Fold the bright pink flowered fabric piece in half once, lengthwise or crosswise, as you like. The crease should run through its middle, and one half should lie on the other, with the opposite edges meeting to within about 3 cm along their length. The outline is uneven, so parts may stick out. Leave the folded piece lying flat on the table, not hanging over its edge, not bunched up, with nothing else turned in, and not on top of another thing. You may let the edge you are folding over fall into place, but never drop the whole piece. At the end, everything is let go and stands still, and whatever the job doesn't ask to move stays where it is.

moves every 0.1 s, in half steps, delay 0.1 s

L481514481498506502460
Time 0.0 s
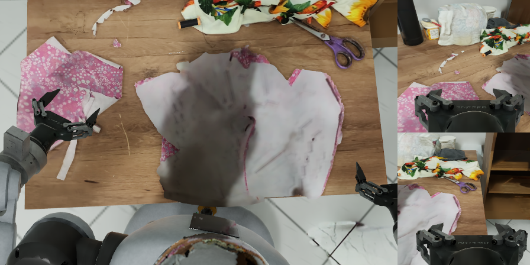C581 R597776285493560579600500509103e564733144 L431775319537558573590497456102e400725174

L460526464497514505460
L442540452493514507460e464438491
L459528472495508505460e473456496
L463526469494508503466
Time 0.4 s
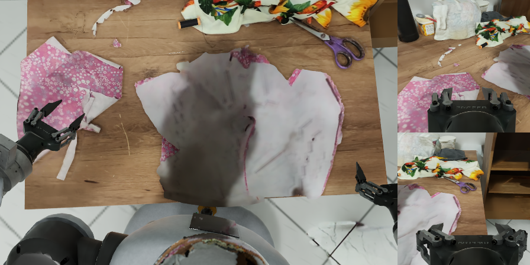C581 R597776285493560579600500509103e564733144 L424779313542560569586499449056e396718172

L460528462496514503478
L442538452495514505492
L461526470495508505500
L461526470495508505500
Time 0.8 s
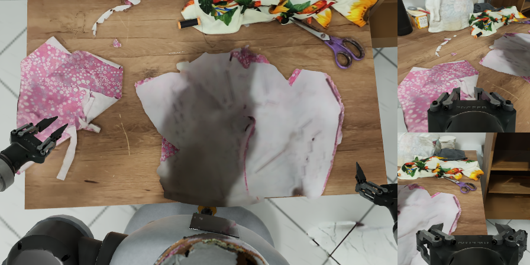C581 R597776285493560579600500509103e564733144 L417784306546562563581499441028e393712172

L458528462497514505500
L440538453495514505500
L461526470494508503500
L461526470495508505500
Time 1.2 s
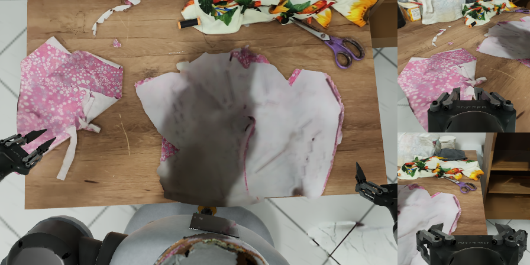C581 R597776285493560579600500509103e564733144 L409789299550565558576500434028e390709173

L457530460497514505500
L446534456495514505500
L461526470494508503500
L468520477496506503500
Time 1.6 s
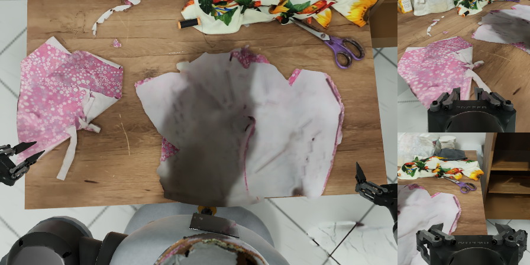C581 R597776285493560579600500509103e564733144 L402794292553567551569500428028e387706175

L472518476496508503500
L472518476497506505500
L477516481499506504500
L483512482
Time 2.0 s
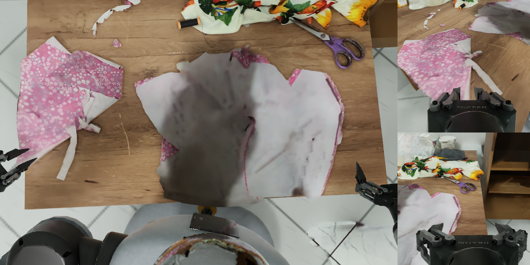C581 R597776285493560579600500509103e564733144 L397797288554569548566500425028e385705176

L484510486496504501500
L488510488
L488508490
L490508489500502502500
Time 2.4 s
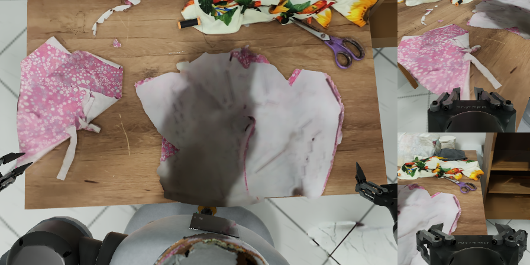C581 R597776285493560579600500509103e564733144 L394798286555570546564500423028e384705177

L490508489498504502500
L492508489
L495504493
L497504494
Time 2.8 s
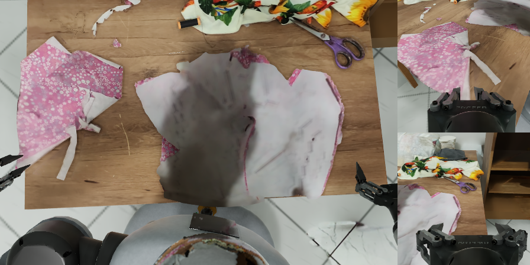C581 R597776285493560579600500509103e564733144 L393799285555570545563500422028e384705177

L499502496
L499502496
L499502496
L499502496
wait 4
L500512500
L498522500
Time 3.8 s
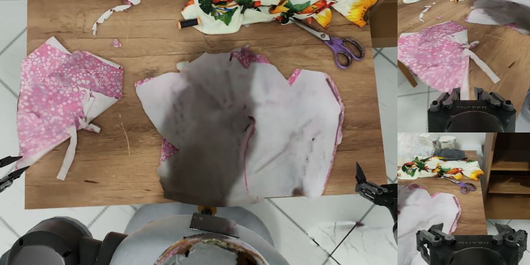C581 R597776285493560579600500509103e564733144 L393800284555571544563500422028e384705177

L499522504
L499516504
L499510504
L499508504
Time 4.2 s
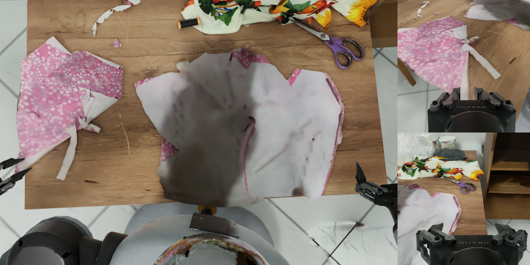C581 R597776285493560579600500509103e564733144 L392804284555571544563500422028e383706178

L499508506
L501510506
L501512506
L499512504
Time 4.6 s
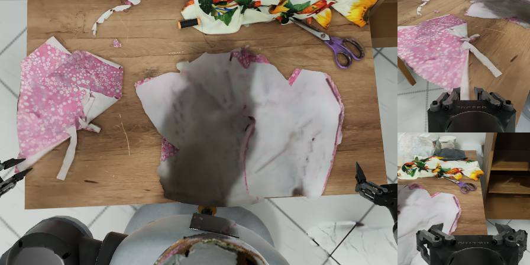C581 R597776285493560579600500509103e564733144 L392806284555571544563500422028e383707179

L499506504502502500472
L499500504502500500472
L500500502500500500482
L500500502500500500492
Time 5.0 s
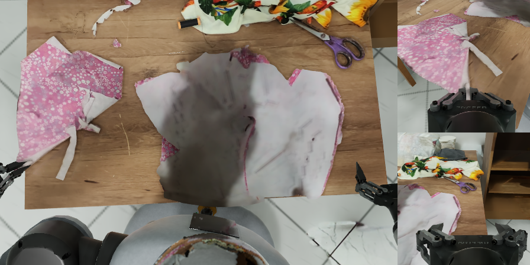C581 R597776285493560579600500509103e564733144 L392807284555571544562500421009e383708180

L500500502500500500492
L501500504500500500492
hold
hold
hold
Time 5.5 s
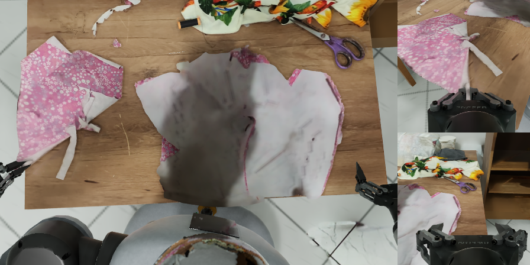C581 R597776285493560579600500509103e564733144 L392807284555571544562500422009e383707179

hold
L500484502497500509492
L502468502493500517492
L509446505490504528492
L518436509489508534492
L527430516490512536492
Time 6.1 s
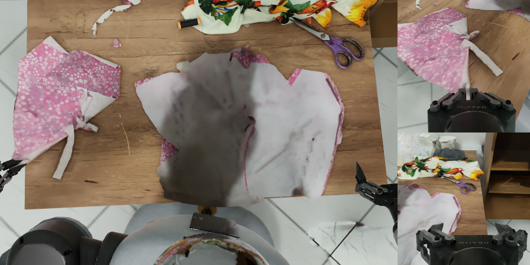C581 R597776285493560579600500509103e564733144 L391801285544581539562504421009e382701178

L531432519489516534492
L534436525491518534492
L535440527491520532492
L535446529493524532492e459492551
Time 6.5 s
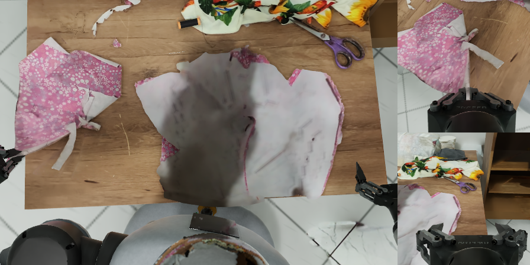C581 R597776285493560579600500509103e564733144 L395789289524593528552512416009e377691182

L531452531495528531492e459500559
L532456535498530527492
L530460536500530526492
L524468535498532525492
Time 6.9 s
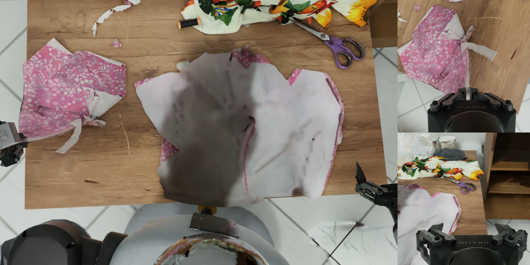C581 R597776285493560579600500509103e564733144 L400779295508597522532518407009e368689195

L524470537498534523492e465498585
L518474540497534521492e470504582
L519476542499534516492
L515478546498536514492
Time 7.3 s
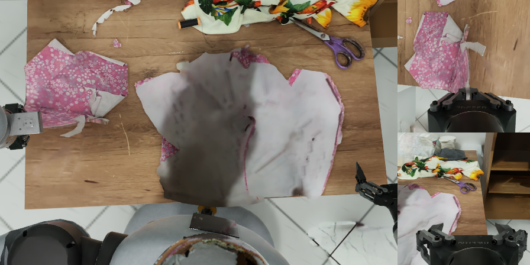C581 R597776285493560579600500509103e564733144 L404774303497598519506519402009e361688213

L511484545496538513492
L509488547496538511492
L509492545495536509492
L509494547495536507492
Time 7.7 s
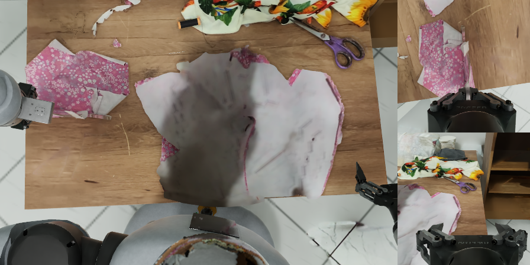C581 R597776285493560579600500509103e564733144 L407770312494598518478517404009e358686228

L508498549493538505492
L508502551490536502492
L508506553488536500492
L507510558486534498492
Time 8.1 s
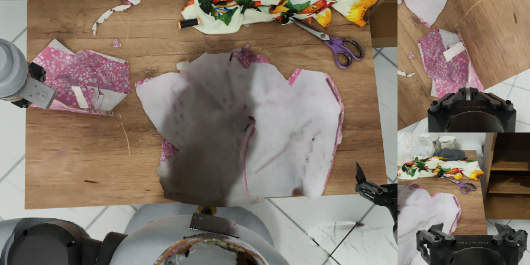C581 R597776285493560579600500509103e564733144 L410770322496599514451510413009e358686243

L509514559481532497492
L508522562477528496492
L506528562475526494492
L503538558471520494492
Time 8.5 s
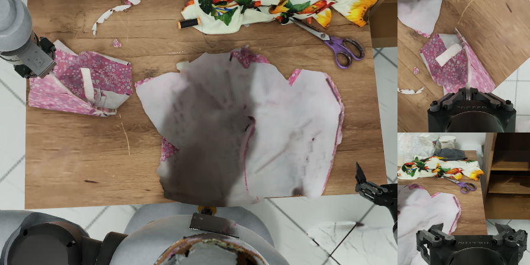C581 R597776285493560579600500509103e564733144 L414773334501600501432501427009e361685261

L503544558471516494492
L498532541481510497492e539474579
L495534531483504497492e541466570
L497532531481506497492
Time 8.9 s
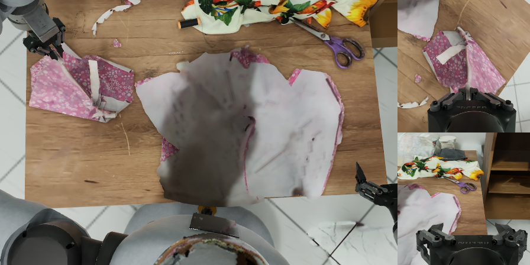C581 R597776285493560579600500509103e564733144 L416781343504598483423492436009e369683281

L497534533482506499492
L496530525486504498492
L494520513492502499492e532484535
L495518509492500499492e529476532
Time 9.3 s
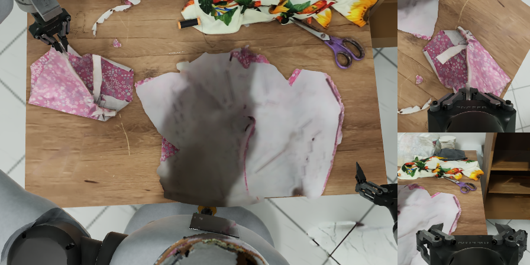C581 R597776285493560579600500509103e564733144 L417787348505596472420487441009e378681293

L498514511492500499492
L498516511494500501492
L495514505494500501492
L498514502494502499492e526486524
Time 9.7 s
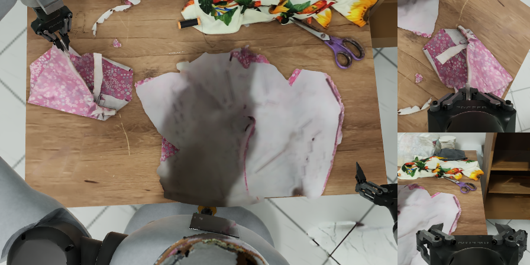C581 R597776285493560579600500509103e564733144 L417789350505594468420485442009e383678299

L499514504e528482524
L497510507496502501492
L499508506
L498508502
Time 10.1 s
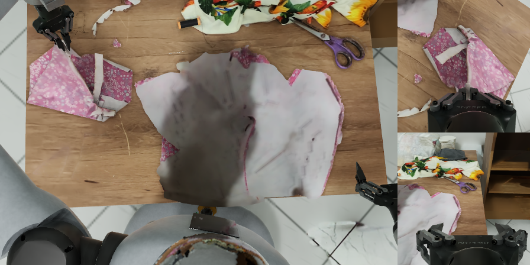C581 R597776285493560579600500509103e564733144 L417792351505593465419483444009e388676302

L498504498e509496507
Le507496507
hold
hold
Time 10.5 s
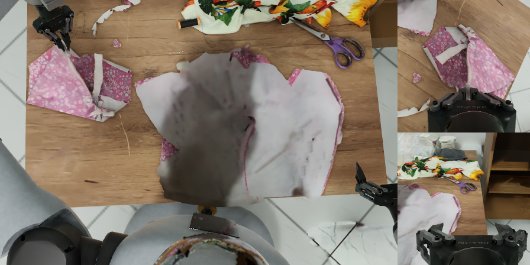C581 R597776285493560579600500509103e564733144 L416792351505593464419483444009e389676304

hold
L502500500498500500530
L500500500498500500530
L500502500498500500525
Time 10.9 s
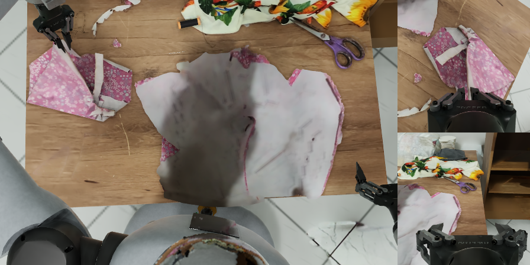C581 R597776285493560579600500509103e564733144 L417792351505593464419483444022e389676304

L500502498500500500508
hold
hold
hold
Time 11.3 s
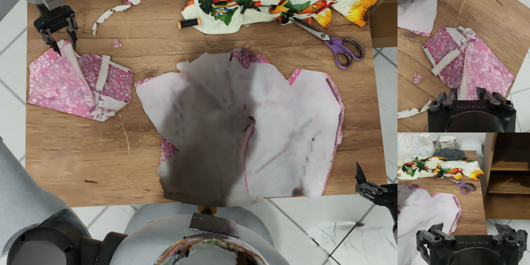C581 R597776285493560579600500509103e564733144 L417793351505593463419483445037e390676304

hold
L498478498
L497456496
L501434492
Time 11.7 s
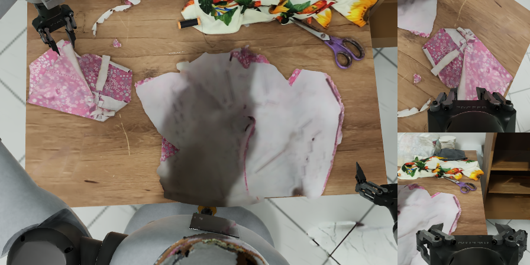C581 R597776285493560579600500509103e564733144 L416790351505593463419482444037e389674303

L502422488e489448480
L502432488e495446483
L498446488
L500474490
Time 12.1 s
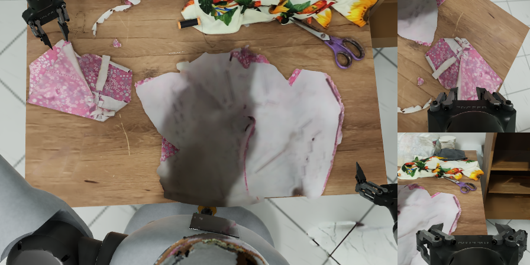C581 R597776285493560579600500509103e564733144 L416776349505593464419483444037e386667299

L501492496
L499502496
hold
hold
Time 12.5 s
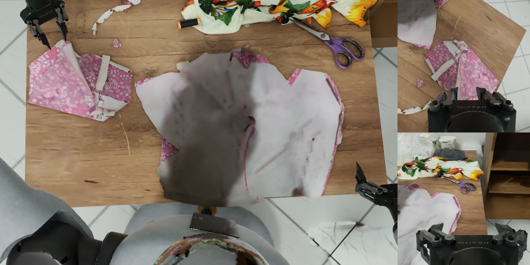C581 R597776285493560579600500509103e564733144 L416773348505593464419483444037e386665298

hold
hold
hold
hold
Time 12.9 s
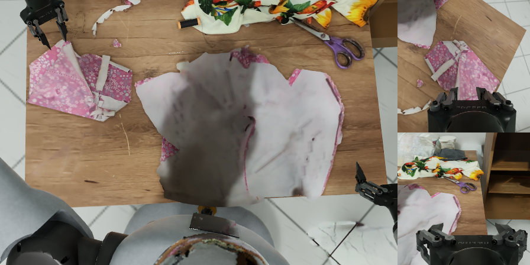C581 R597776285493560579600500509103e564733144 L416773348505593464419483444037e386665298

hold
hold
hold
hold
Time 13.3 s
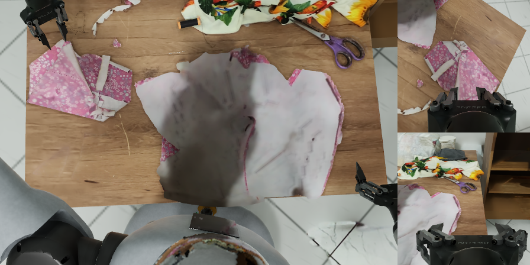C581 R597776285493560579600500509103e564733144 L416773348505593464419483444037e386665298

hold
hold
hold
hold
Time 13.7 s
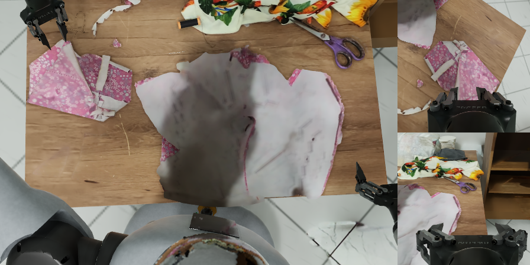C581 R597776285493560579600500509103e564733144 L416773348505593464419483444037e386665298

done
